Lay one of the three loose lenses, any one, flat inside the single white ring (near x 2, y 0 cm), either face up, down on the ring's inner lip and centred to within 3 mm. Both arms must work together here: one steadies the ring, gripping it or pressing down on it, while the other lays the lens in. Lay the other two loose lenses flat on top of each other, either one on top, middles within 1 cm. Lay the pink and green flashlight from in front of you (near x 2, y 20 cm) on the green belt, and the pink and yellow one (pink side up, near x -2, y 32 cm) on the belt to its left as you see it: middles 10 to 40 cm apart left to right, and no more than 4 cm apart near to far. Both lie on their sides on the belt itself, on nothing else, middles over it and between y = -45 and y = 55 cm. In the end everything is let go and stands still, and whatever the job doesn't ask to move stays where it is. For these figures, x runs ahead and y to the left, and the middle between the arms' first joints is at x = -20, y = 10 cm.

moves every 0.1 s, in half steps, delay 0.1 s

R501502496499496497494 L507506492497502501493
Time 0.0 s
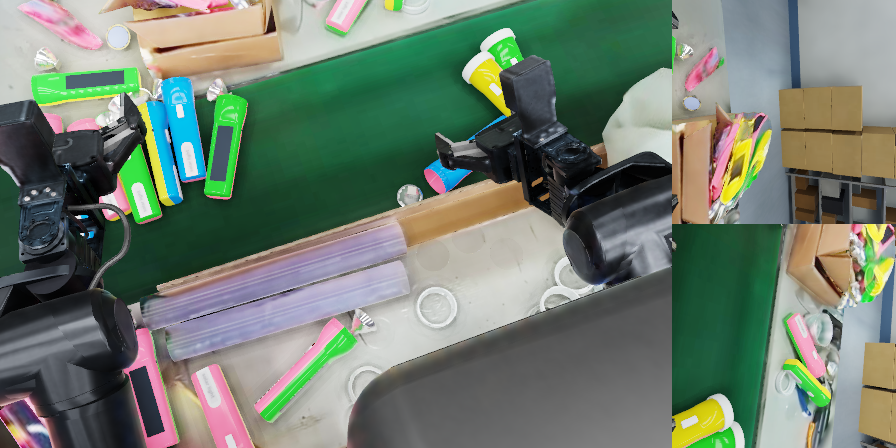C572 R548693345462561570588500548107e601655232 L432659335484529594599500517107e463655203

R505504491497494495494 L515510486493506502493
R509508484493488489500 L532522468486512504494e461490466
R512510477490482484500e558486530 L544528458483516507500e452488455
R514508477493480483494e565482534 L546536450480518510493
R518508478494480481494 L550536449479518508493
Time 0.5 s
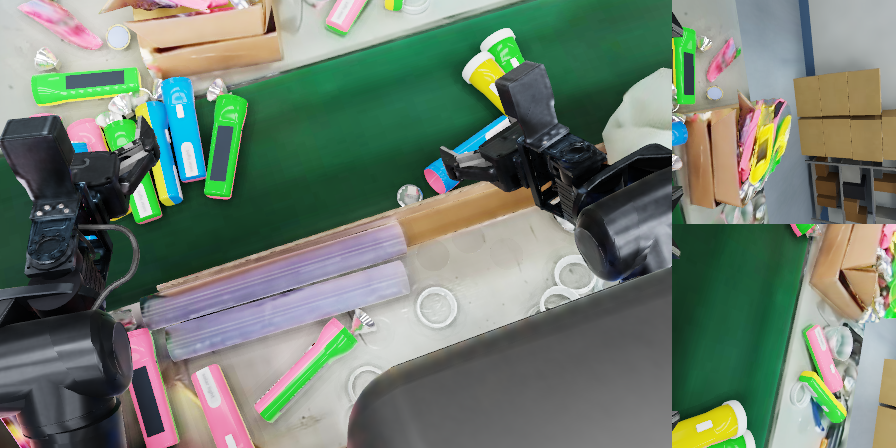C572 R550696340461568562583496556100e608653235 L438664328491538592600504508099e457654197

R512508477492482485500 L546530456482518504495
R511506480492482487493 L546528456484518505492
R512508477492480485494 L547532452481518506493
R511506480494482485500 L544532456481516506495
R511508478492482485493 L544530456481516506491
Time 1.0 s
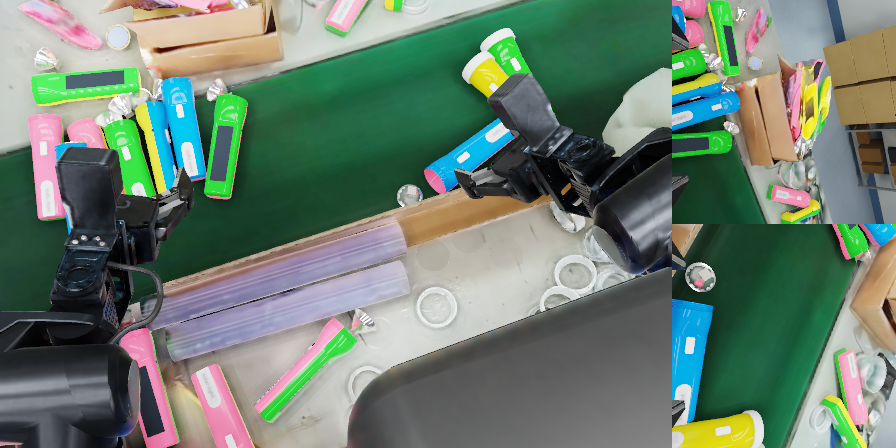C572 R554699334462578550571491570090e618649242 L450672316502553585599509492087e451651190

R514510477490480484494 L549532453481518506492
R513508481492482485500 L546528456484518505495
R513508481492482485493 L545530454481518506492
R511508478492480485494 L547532452481518506493
R513506481494482485500 L545526458484516505495
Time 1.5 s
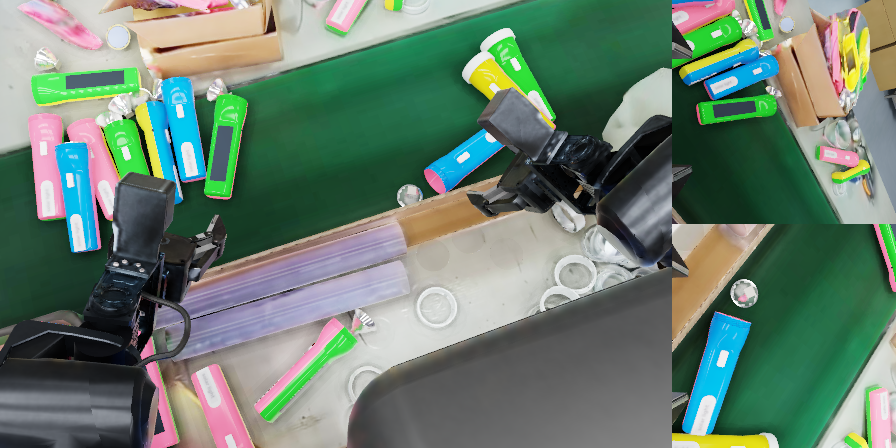C572 R557702327466587536557489581081e625644250 L461680304510567573596512476076e446648187

R511508478492482485493 L544528456483516507491
R512510477490482484494 L547528454481518506492
R513508481492482485500 L544526458482518504495
R514508482494482485488 L545524460484518505492
R517510480493482483489 L546528456483518507493
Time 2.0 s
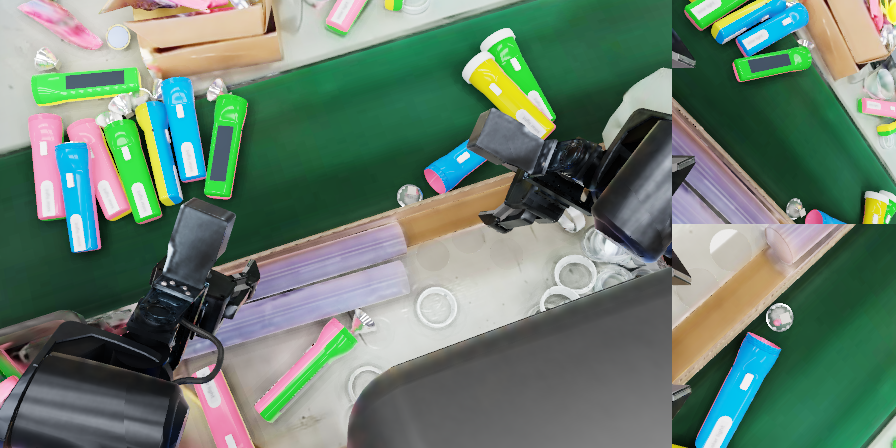C572 R560705320473593524542489590071e630638259 L472687293516579559591511460065e442647189

R515510480492482485493 L545526458483518507495
R512510483492482485500 L544528458483518507488
R514512482491482482500 L544530456481518506489
R511512485492482485500 L542528457482516504492
R510514489494482485500 L538532460484516505500
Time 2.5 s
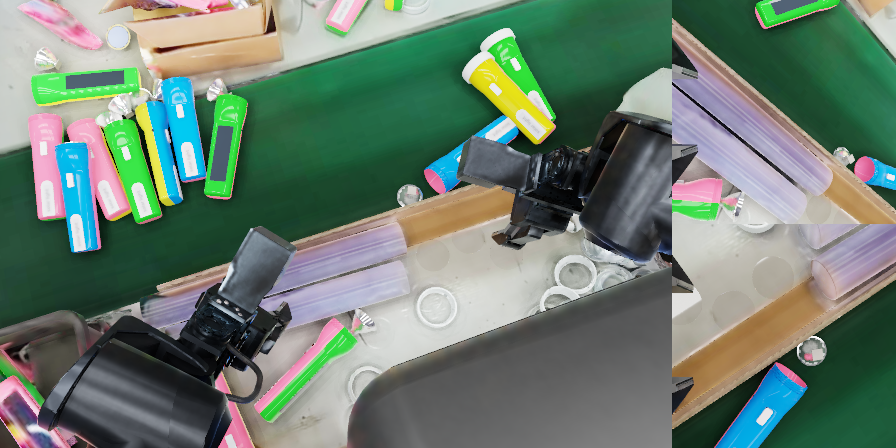C572 R563709314483598512525492596063e631633267 L482695281519588543583509445049e440646194

R511518487492482485500 L538538460482518504500e468482546
R508516488492484485500 L525536462483516507500e463476555
R507508498497490491500 L502518486491508508500
R504506499498492493500 L504518489494506506500
R506508496498492493500 L510524482492508504500
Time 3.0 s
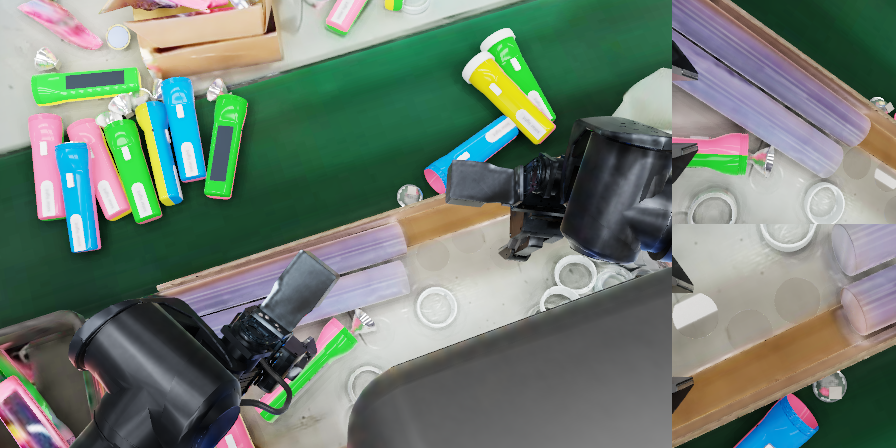C572 R565712310492600505512496599063e629630274 L490702273520594529576504435048e435643202

R504508495496492492500 L513524481491508503500
R503508497497492495500e493488521 L509518486492506504500
R502506501499494496500 L507514492495506503500
R504502506 L506510494
R503502503499498496500 L504510493496504501500
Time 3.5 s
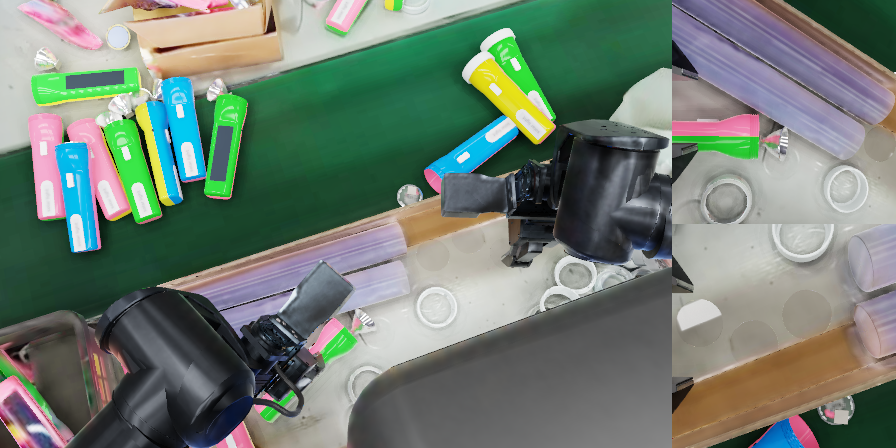C572 R566715308497600502506498600063e628628278 L493707269519596522572502431048e434642206

R503504499497496497500 L503512491495504503500e490490518
R499504497497496497500 L505512491e489488522
R500504500499496497500 L497510495497502503500
L497506497
hold
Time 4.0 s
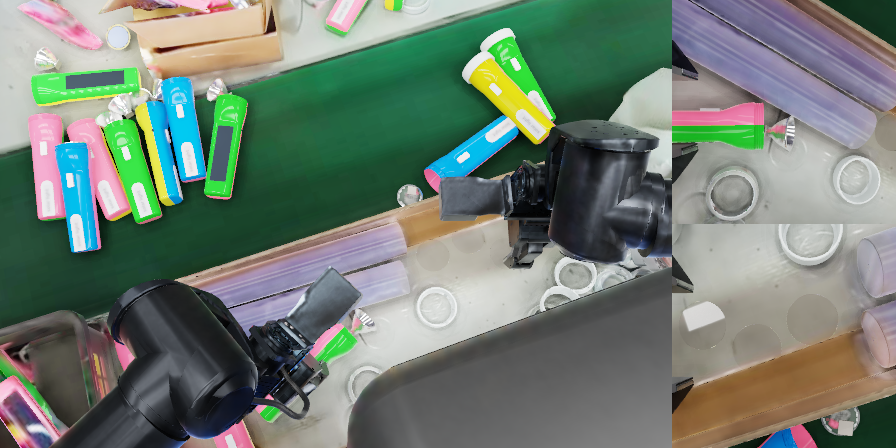C572 R567716308500600500503500600063e627628280 L493709267518597518570500429048e433641209

hold
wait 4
R504518495 L502508488
R506536489 L502516475
R513552481 L499534470
R511558480 L500546475e480484498
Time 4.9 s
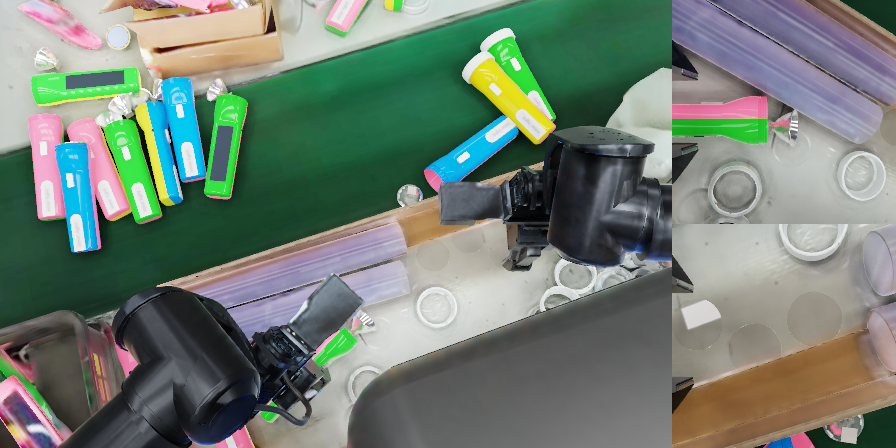C572 R567720307499600501502500600063e627629279 L494712265519596519570500429048e433641208

R509546484 L498554480e483484507
R505530491 L489554494
R501516496 L494542498
R501510496 L497532497
R501506496500500500495 L497516501500500500495
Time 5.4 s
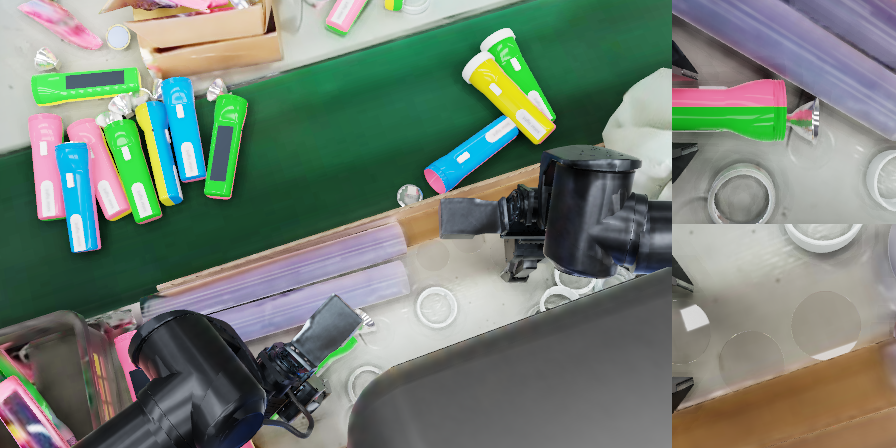C572 R568728306499600500503500600063e626632276 L494723262518597518570500429048e431639209

R501504496501500498495 L500504500500500500495
R501502498501500498492 L499500502502500501492
R501502496500500500492 L497500501502500501492
R501502496500500500492 L499500502500500500492
R503502497500500500492 L497500501500500500492
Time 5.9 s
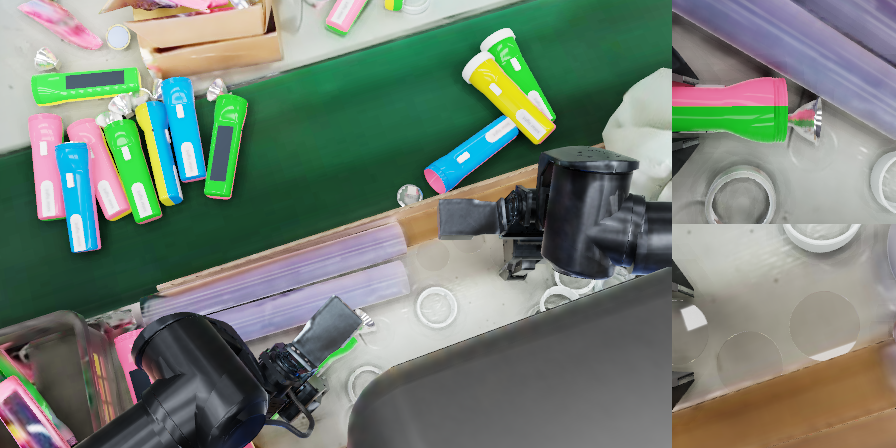C572 R568728306500600500503500600055e625632276 L494725262519597518570500429037e431639209

R503502497500500500492 L497500501500500500492
R503504497500500500492 L498500499500500500492
R504504495500500500492 L498500499500500500492
R504504495500500500492 L498500499500500500495
R504504495501500498495 L500500500500500500495
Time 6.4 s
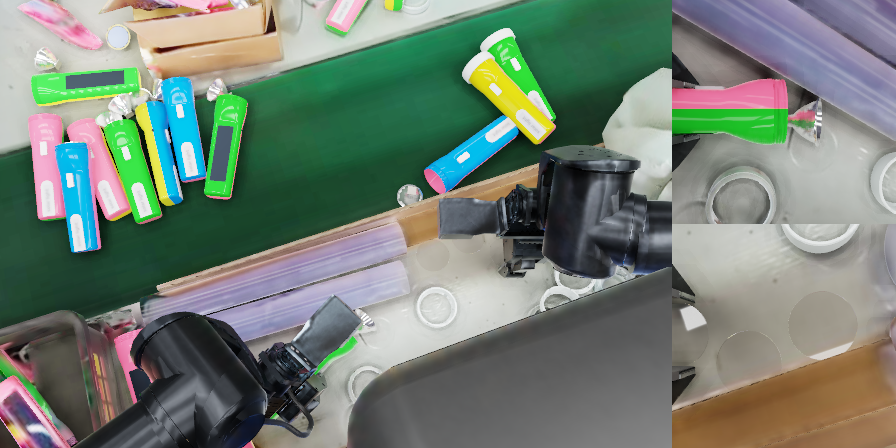C572 R568728306499600500503500600048e625632276 L494725262519597518570500429031e431639209

R506504496501500498495 L500500500500500500506
R506498496500500500506 L500490500
R506494496 L500480500
R503486497 L501464504
R501482498 L501458504
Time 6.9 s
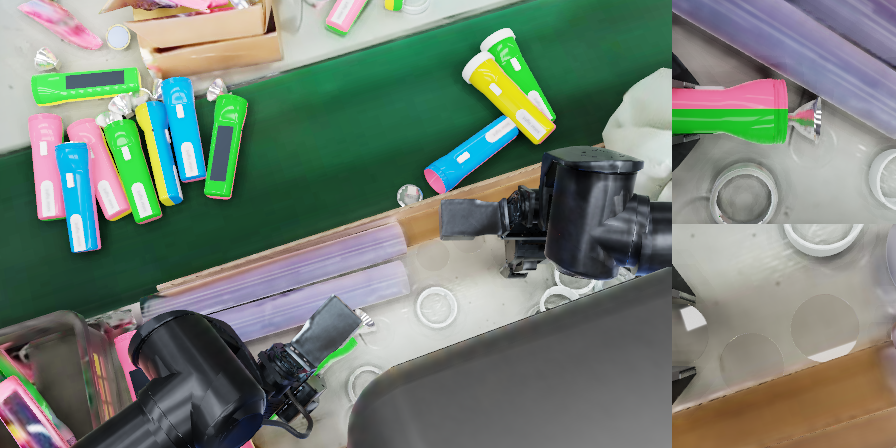C572 R568727305499600500502500600048e626631276 L494722261519597517570499428031e430639209

R502482501 L501460504e488488511
R501488503 L501474504e487486515
R502490501 L497480508
R502492501 L501480504
R502492501 L501480504
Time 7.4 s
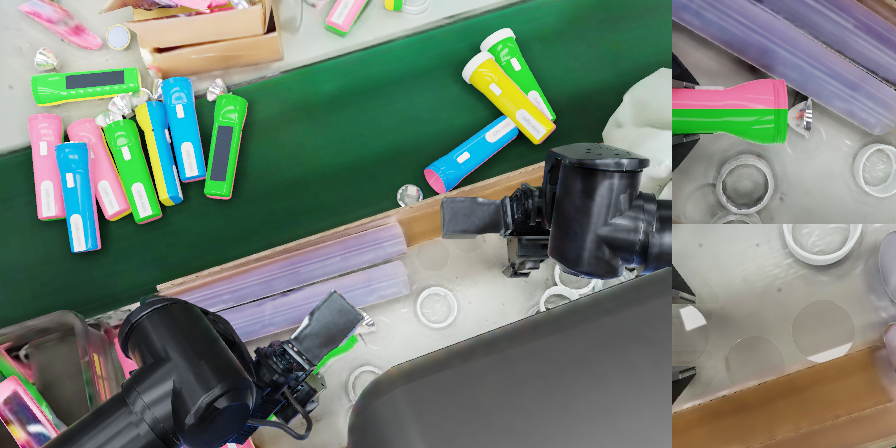C572 R568724305499600500502500600048e627630276 L494715261519597517570499429031e428637211

R502492501 L501482504
R502492501 L501482503e486484516
R501492503 L501482503e485480520
R501492503 L493486508
R502494501 L498490506
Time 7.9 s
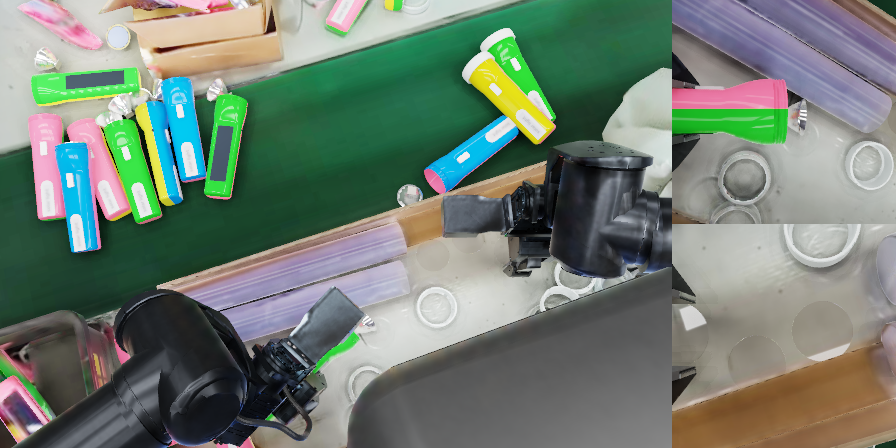C572 R568723305499600500502500600048e627630277 L494710262519597518570499429031e426635213

R502496501 L501494503
L501496504e495492509
L501498504e495492509
L497500503
hold
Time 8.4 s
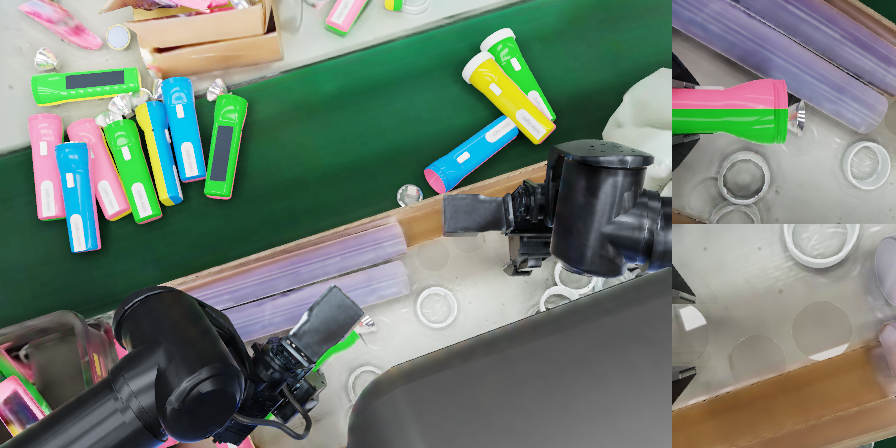C572 R568722305499600500502500600048e627630277 L494710262519597518570500429031e425633214

hold
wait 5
L500496513500502500500
L500492525500506500500
L505486550502510501500
L505486567502512501500
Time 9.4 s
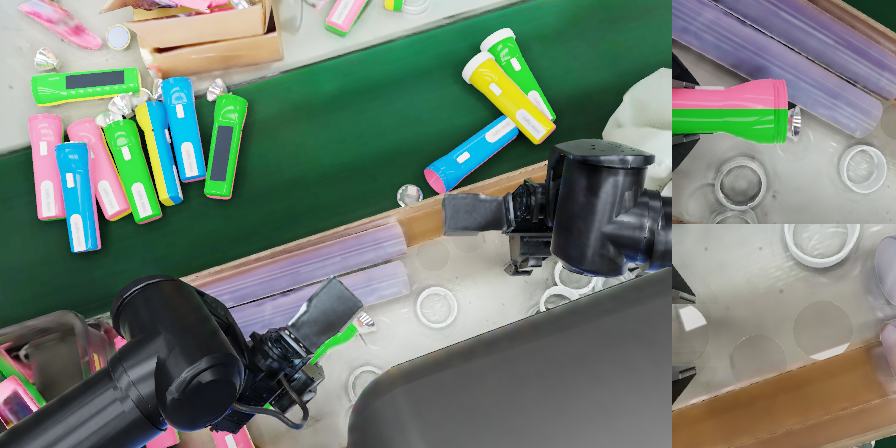C572 R568722305499600500503500600048e628629277 L494709265519597517568499427031e426632217

L505488556502510501500e500472563
L503490556502510501500e500466565
L501494568501514503500
L505492580502514501500
L506492552502508501500
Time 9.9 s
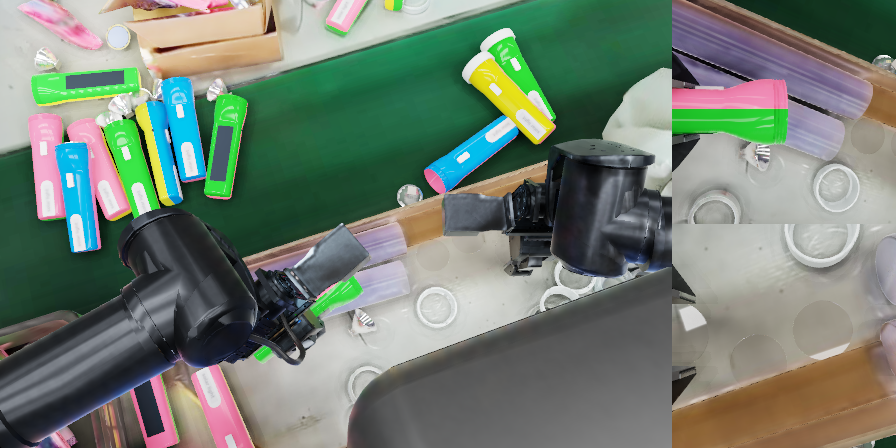C572 R568722305499600500503500600048e628629277 L495707281521597515560499420031e427627232

L502496551502508501500
L507500561500512500500e515466558
L506496578502514501500e520460566
L501496555501510503500
R496500501 L500498552501510503500
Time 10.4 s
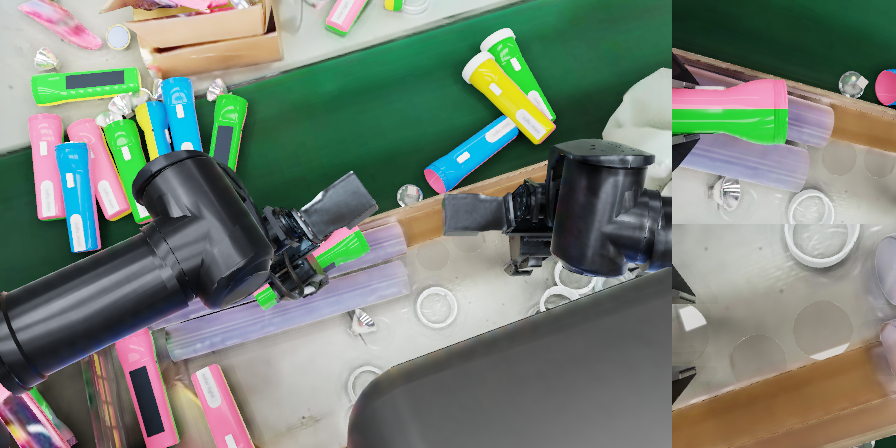C572 R568722305499600500503500600048e627629277 L496706296523596514553500415031e431620245

R492500504 L505502563500514500500
R488502504 L504498577502514501500
R491502503 L502498551501508503500
R483502507 L501508549501508503500
R473502512 L504518558500514500500
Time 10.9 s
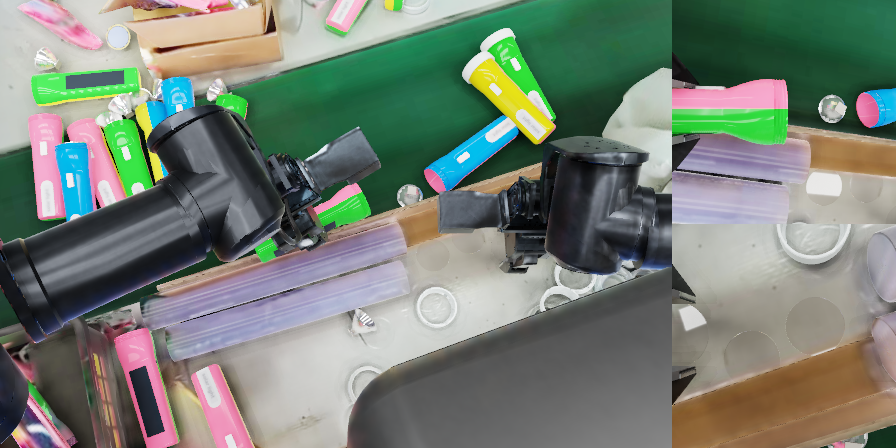C572 R566722306499600500503500600048e626630278 L497706310523597512544500410031e437615254

R468502513 L501520566499514502500
R463504515 L498536556499512502500
R460506518 L497550547500510500500
R465504518 L496550530499508502500
R475506513 L499550515
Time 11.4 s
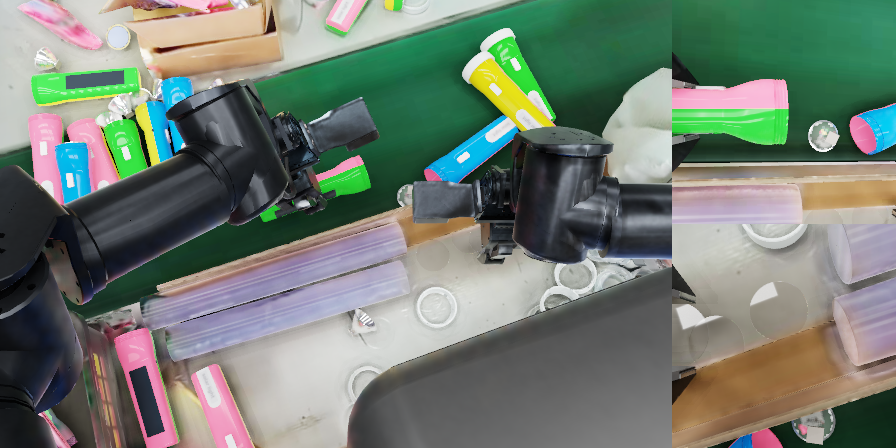C572 R558722310499600500503500600048e619632281 L496715324525596509534500406031e448615261

R483510507 L502548507
R486512504 L502544501e530534493
R486510504e484500511 L502536501498502499500e528530492
R491506503e488498511 L509520497
R496504507 L507516498
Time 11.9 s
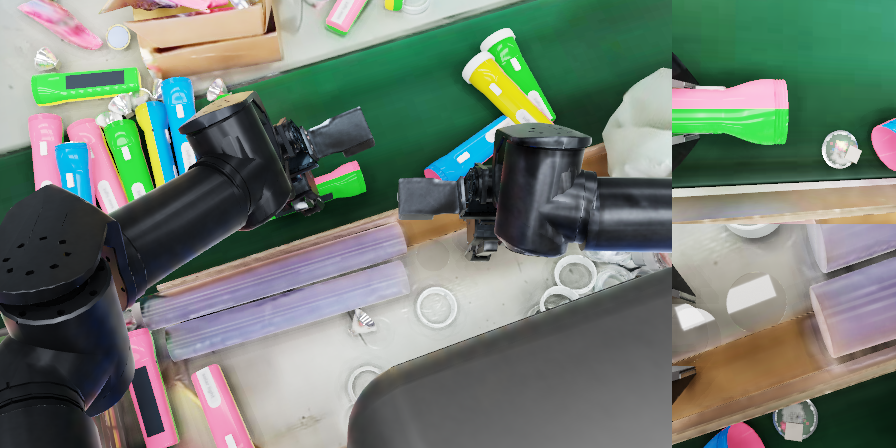C572 R555724311499600500503500600048e615633283 L495725327524597509532500405031e455621261

R497508501 L506516500
R498510499 L507516498
R496510499 L506516496
R499510497 L506516496
R497508495 L506512496
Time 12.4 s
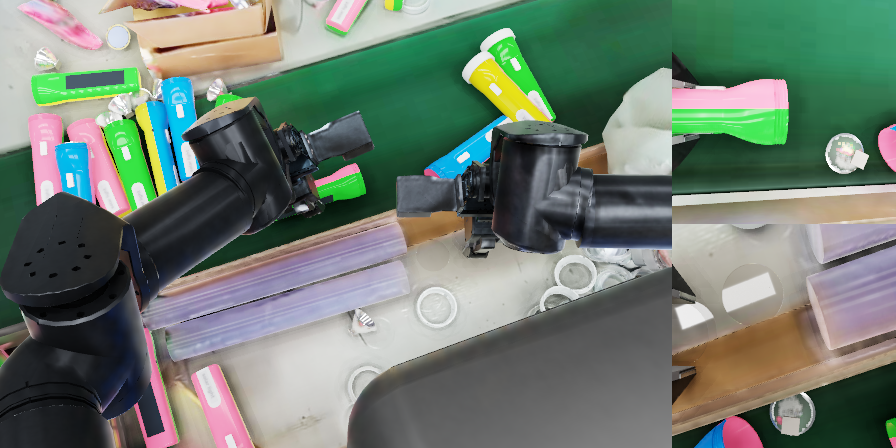C572 R555725312499600500503500600048e614633283 L496728327525597509532501405031e458623260

R499510496 L505510497
R499512496 L505510497
R499510497 L506508496
R499506496 L506504496
R499504497 L506502496
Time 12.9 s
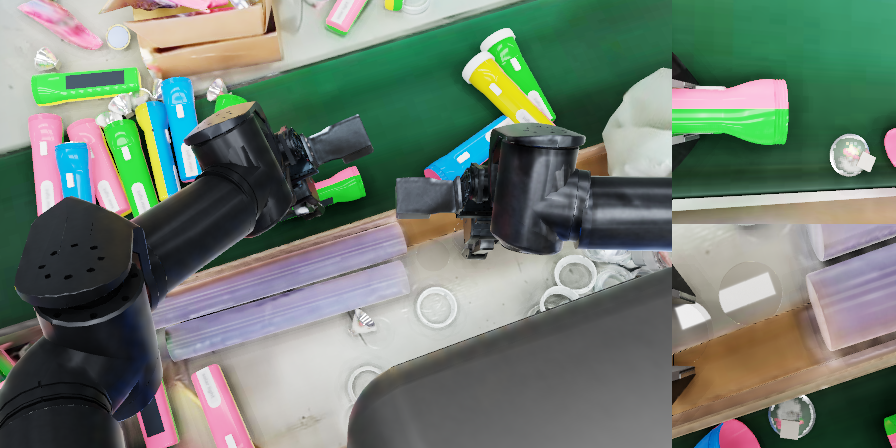C572 R555727312499600500503500600048e613634283 L496730327525597509532500405031e460624260

R499504497 L505502497
R499504497 L505502497
R499502497
hold
hold
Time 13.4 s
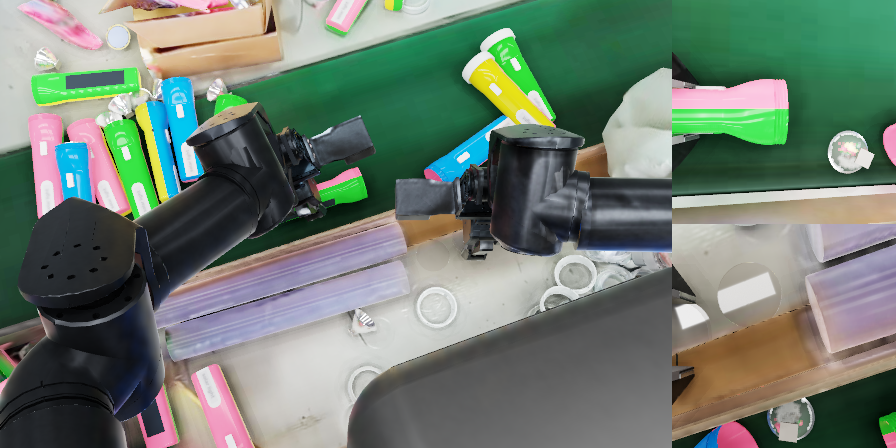C572 R554727312499600500503500600048e613634283 L496730327525597508532500405031e460624260

hold
R501500498500500500514 L500500500500500500516
R500500500500500500509 L500498500500500500516
R500494500498500499505 L500486500500500500512
R500488500 L497474501
R496482501500496500500 L493450502502502501500
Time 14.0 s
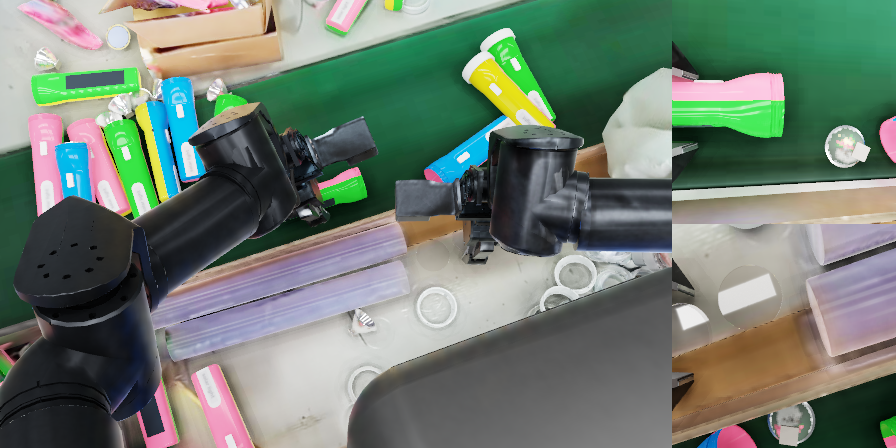C572 R554727311500600500502500600057e613634283 L497729326525597508532499405046e458623260

R494478500500492500500 L494432500502504501500
R492480499503486499500 L491426489502510501500
R488484498503482499500 L487430477502516501500e433468486
R491490497500488500500 L485456480502512501500e454482485
R487494500500484500505 L485472468503518499506
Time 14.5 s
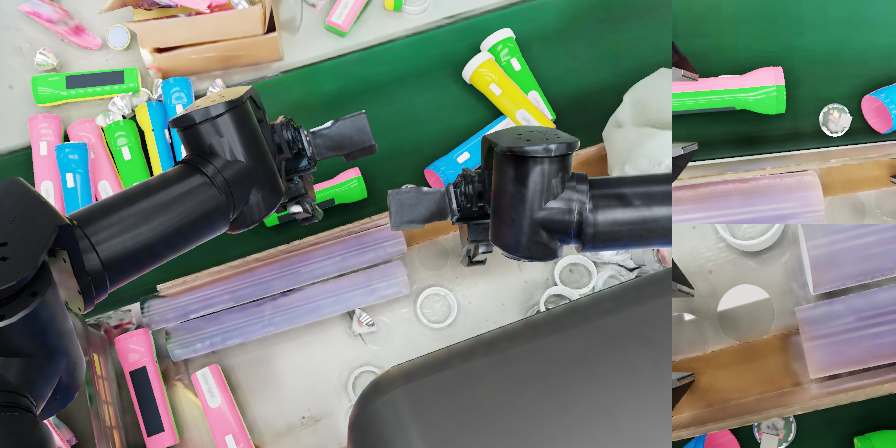C572 R552723310500600500492500600057e613631286 L495715322524597506523500403046e445616259

R484498497500478500505 L479476449502530501506
R490496499500484500500 L479484461499520502500
R488496498502484501500 L480492460499520502500
R482496496502478501500 L476494444501530503500
R487498494500484500500 L473498453501520503500
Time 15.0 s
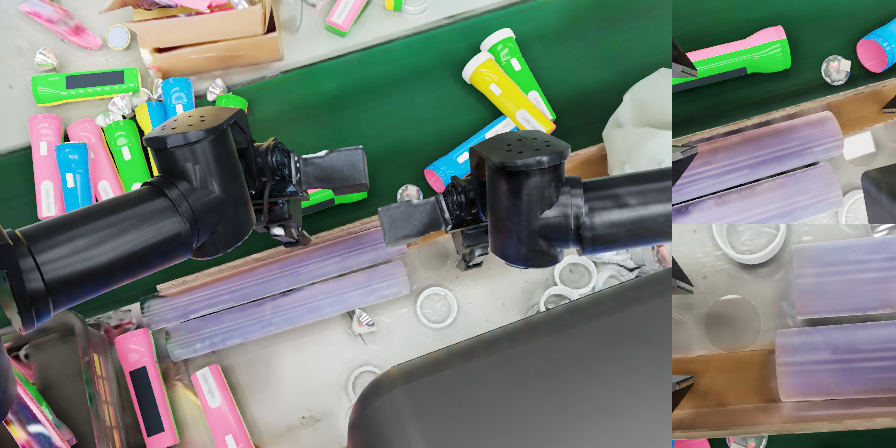C572 R549723308500600500477500597061e612629289 L492710311525597502502501400052e435611255

R484496497500484500500 L478498453499520502500
R481496494500478500500 L477496442501530503500
R484496497500482500500 L478500453499522502500
R486496498500484500500 L478500453499520502500
R482498496500478500500 L475498443501530503500
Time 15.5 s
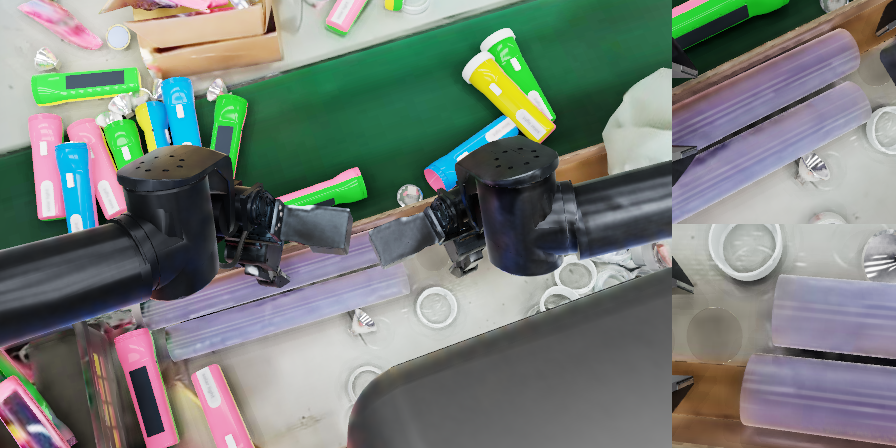C572 R545723306500600500461500592061e610627292 L487710298523597497480502402052e427607250

R486498498500484500500 L478500453499522502500
R489496501502488501500 L478498453499520502508e475492473
R488498498500484500500 L475498441501528503508e471490467
R489498496500488500500 L481502449499520502505
R493496502503492499500 L480500451499522502500
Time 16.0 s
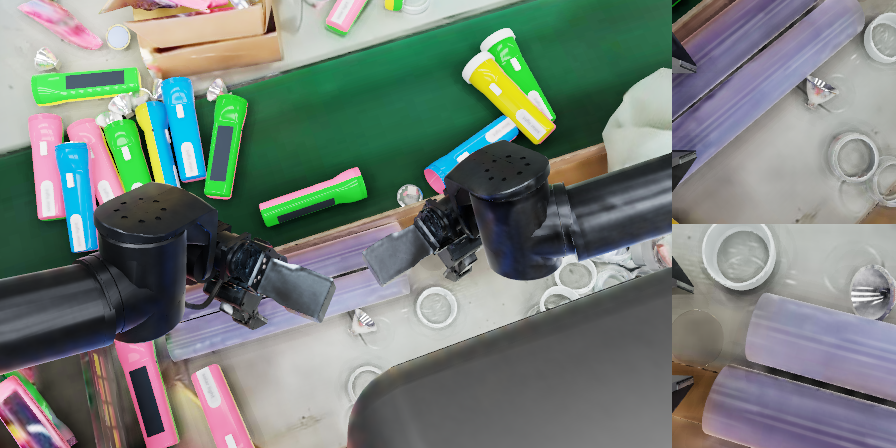C572 R542723304499600500448500586061e608625294 L482710285520598493458502409059e421603244

R496498501500494500500 L477496442502530501500
R494498500 L476500452499520502500
L478500453499520502500
L477498442501528503500
L478498451497520501500
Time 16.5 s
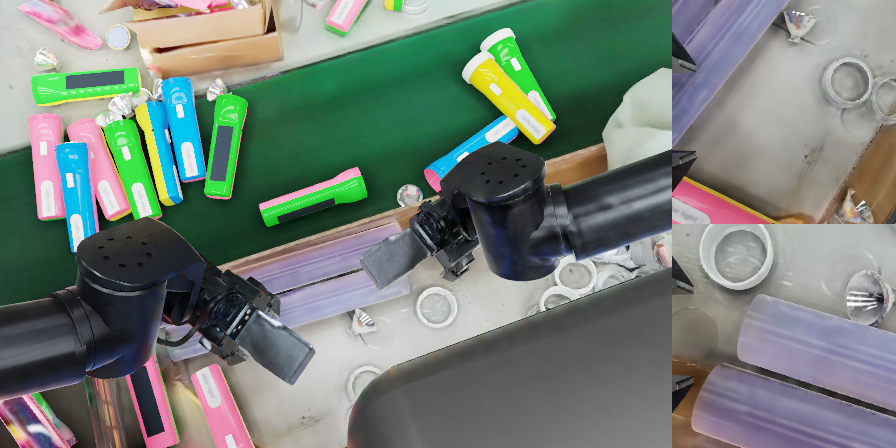C572 R541723304499600500445500584061e607624294 L477710272517598490438502422059e416600239

L480498451497522501500
L474500445501528503500
L480502451499520502500
L481504456499518502500
L482504454501524503500
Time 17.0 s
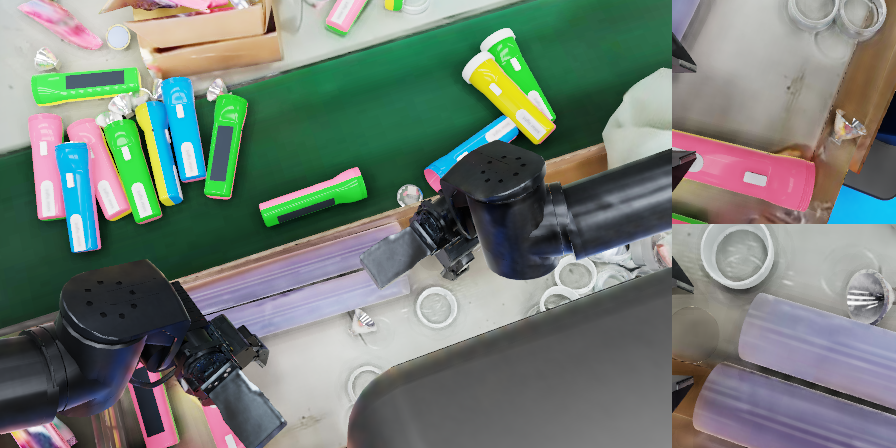C572 R541723305499600500445500584061e607624294 L473711259513598486422501437059e413597234

L482506452499522502500
L490502473500510500500e492502480
L490502480500508500500e492504480
L491504476500510500500
L493504477500510500500
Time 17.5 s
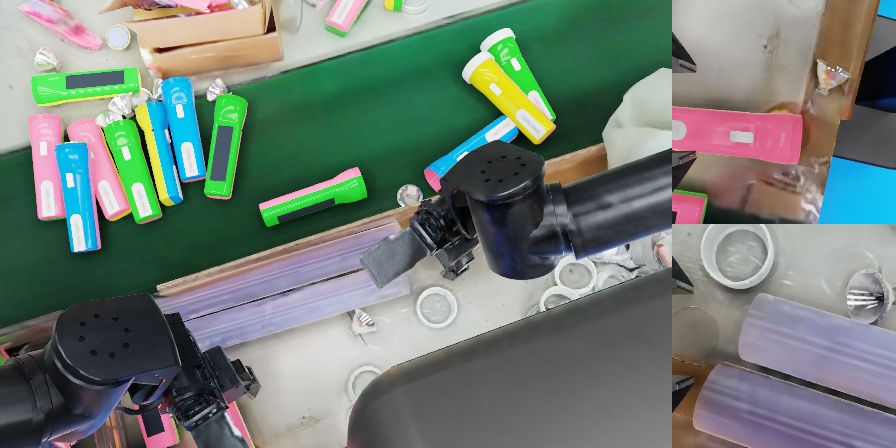C572 R541723305499600500445500584061e607624294 L469712251509598485414500450059e411596231

L494504479500508500500
L495502484500506500500
L496502488
L495502490500504500500
L495502490500506500500
